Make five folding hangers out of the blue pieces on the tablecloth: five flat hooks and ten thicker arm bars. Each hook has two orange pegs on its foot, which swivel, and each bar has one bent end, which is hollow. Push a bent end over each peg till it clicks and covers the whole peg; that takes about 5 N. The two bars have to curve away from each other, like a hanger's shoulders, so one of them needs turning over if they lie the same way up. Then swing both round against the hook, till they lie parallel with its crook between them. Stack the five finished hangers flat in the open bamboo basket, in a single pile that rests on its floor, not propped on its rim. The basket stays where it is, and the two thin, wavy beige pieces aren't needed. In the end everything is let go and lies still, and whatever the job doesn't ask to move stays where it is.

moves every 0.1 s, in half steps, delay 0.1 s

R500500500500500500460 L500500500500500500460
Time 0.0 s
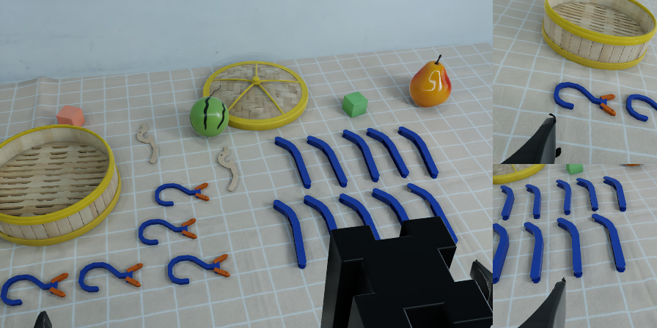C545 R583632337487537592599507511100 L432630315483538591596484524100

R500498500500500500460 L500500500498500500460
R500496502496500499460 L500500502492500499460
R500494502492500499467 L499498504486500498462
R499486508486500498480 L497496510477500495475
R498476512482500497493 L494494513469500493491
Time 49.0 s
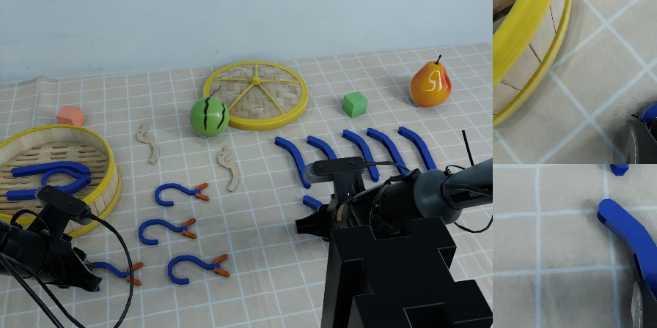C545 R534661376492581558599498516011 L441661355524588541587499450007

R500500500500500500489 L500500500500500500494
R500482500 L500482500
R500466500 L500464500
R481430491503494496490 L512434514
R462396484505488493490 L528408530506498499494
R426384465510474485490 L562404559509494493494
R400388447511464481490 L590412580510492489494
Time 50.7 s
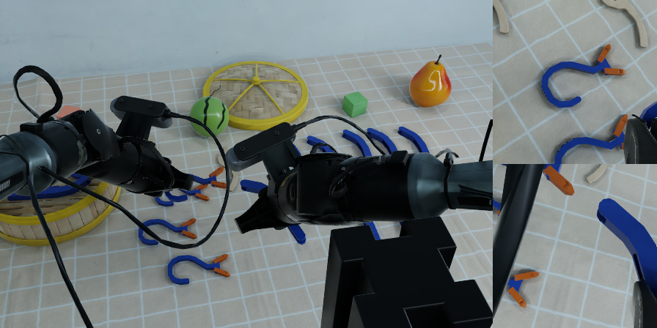C545 R511633363488579560589481542011 L472637377530582549591490461007

R496492501 L504484513
R498496500 L504484513
L503486510
L501490506
L502494502
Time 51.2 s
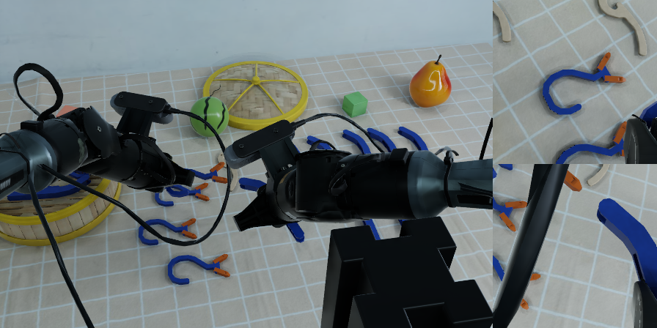C545 R511632363488579560589482542011 L472636379530581551592490461007

hold
hold
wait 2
R500500500 L506498499500502500494
R502502500500502500490 L513498496
R504502499 L519500493500504500494
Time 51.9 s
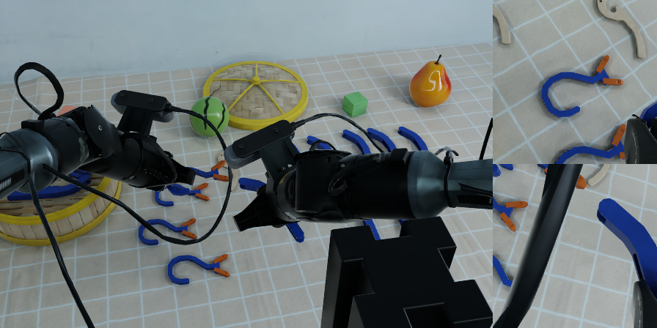C545 R511632363488579560589482542011 L474635379531580551592490461006

R504504499498504500490 L521500493500506500494
R504504499 L513500494
R504504499 L509500495
L505500497
hold
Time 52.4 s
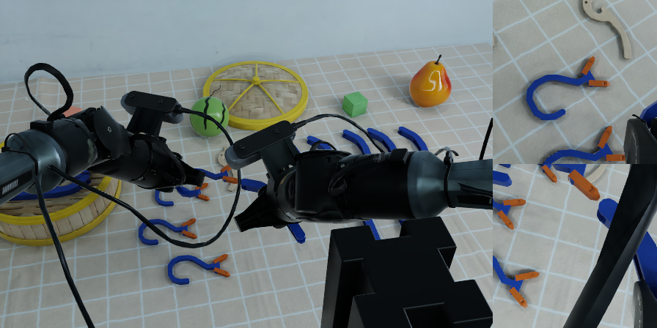C545 R511632363488579560589481542011 L477635378532580550591489459006

hold
hold
hold
R502502502 L501502496
L501502494498502502494
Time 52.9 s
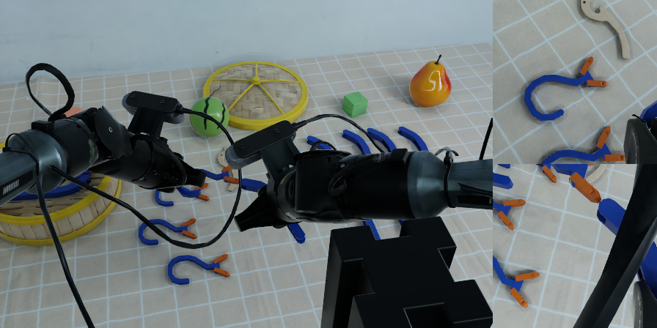C545 R511632363488579560589482541011 L477635378532580550591489459006

L505502493
L505502493
L509502491
R500500500 L509500493498502500494
L509500493
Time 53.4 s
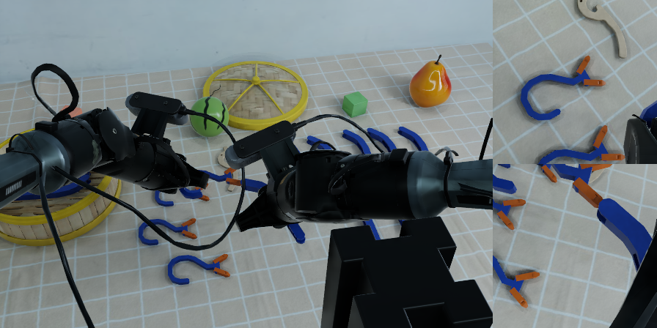C545 R511632363489579560589482541011 L478635377532581550590490459006

L509500493498504500494
R498500500 L509500493
L509500493
L511500492
L513500492498504498494
